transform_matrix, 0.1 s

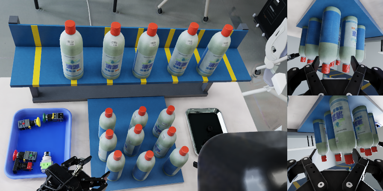R 288 -176 181, 59 68 -44, -69 70 17, 80. L 267 167 176, 61 -65 -45, 69 71 -10, 76. Camera -7 193 994, 54 -20 -82, -10 -98 17
right matrix: -0.422 -0.691 0.587 0.288 -0.204 0.703 0.681 -0.176 -0.883 0.168 -0.438 0.181; gripper: 0.080
left matrix: -0.389 0.694 0.606 0.267 0.254 0.713 -0.654 0.167 -0.886 -0.100 -0.453 0.176; gripper: 0.076

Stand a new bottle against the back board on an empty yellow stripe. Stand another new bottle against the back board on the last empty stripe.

right matrix: -0.387 -0.724 0.570 0.278 -0.273 0.681 0.679 -0.171 -0.880 0.107 -0.462 0.177; gripper: 0.079
left matrix: -0.355 0.726 0.589 0.260 0.308 0.686 -0.659 0.160 -0.883 -0.053 -0.467 0.174
